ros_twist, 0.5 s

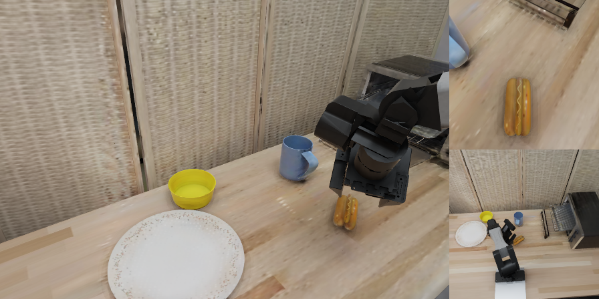R 231 -3 118, 36 -57 -74, -83 -55 3, 68. Camera -2 468 497, 71 -48 -52, -55 -84 2

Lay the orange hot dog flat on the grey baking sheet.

twist: {linear: {x: 0.076, y: -0.004, z: -0.019}, angular: {x: 0.04, y: -0.17, z: 0.12}}
gripper: {position: 0.074}
